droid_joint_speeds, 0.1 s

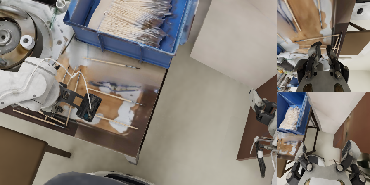R joints -67 -41 80 -135 -49 32 76, 452 -238 284, 79 13 -60, 16 -99 -2, 120. L joints 15 -27 9 -113 44 -34 -57, 315 265 40, 4 -3 -100, -100 7 -4, 15. Camera 196 -7 996, 22 8 -97, 32 -95 0

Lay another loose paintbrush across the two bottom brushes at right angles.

[0.00, 0.00, 0.00, 0.00, 0.00, 0.00, 0.00, 0.00, 0.03, 0.27, 0.04, -0.08, 0.20, -0.13, 0.19, 0.87]
